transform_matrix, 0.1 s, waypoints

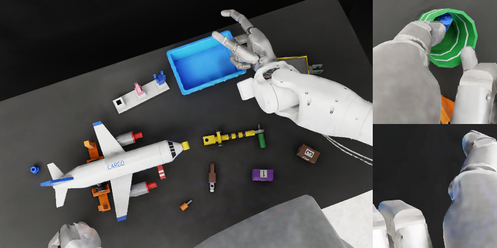R 606 -152 196, 63 78 7, -66 49 57, 94, tips -57 -47 197, -57 -158 195, -19 -80 96, 0 -82 92, 20 -88 81. L 242 364 81, -5 62 -78, 99 -8 -13, 28, tips -42 82 196, -40 116 196, -17 78 100, 1 80 93, 21 83 84. Camera 256 60 998, 19 -7 -98, -35 -94 0
right matrix: -0.406 -0.665 0.627 0.606 0.402 0.486 0.776 -0.152 -0.820 0.567 0.070 0.196; gripper: 0.094; thumb: -0.057 -0.047 0.197; index: -0.057 -0.158 0.195; middle: -0.019 -0.080 0.096; ring: 0.000 -0.082 0.092; little: 0.020 -0.088 0.081
left matrix: 0.140 0.989 -0.053 0.242 0.779 -0.077 0.622 0.364 0.611 -0.128 -0.781 0.081; gripper: 0.028; thumb: -0.042 0.082 0.196; index: -0.040 0.116 0.196; middle: -0.017 0.078 0.100; ring: 0.001 0.080 0.093; little: 0.021 0.083 0.084

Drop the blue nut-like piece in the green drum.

left matrix: 0.145 0.988 -0.061 0.243 0.782 -0.077 0.619 0.364 0.606 -0.137 -0.783 0.082; gripper: 0.031; thumb: -0.042 0.083 0.195; index: -0.040 0.115 0.196
